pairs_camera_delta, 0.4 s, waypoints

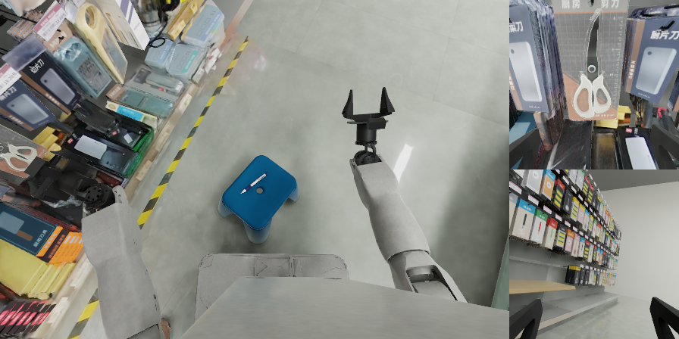R 338 -231 754, -7 -97 -22, 99 -4 -14, 89. L -563 -3 673, -90 -36 23, 42 -86 30, 89. Base. Camera 1156, 0 -34 -94

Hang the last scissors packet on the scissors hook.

R: position x=+0 y=+0 z=-1 rotation rx=+0.3 ry=+0.1 rz=-0.2 | L: position x=+11 y=+5 z=-2 rotation rx=-0.5 ry=+0.1 rz=-0.2 grip=+1 | base forward=+0 left=-1 turn_left=+0.1
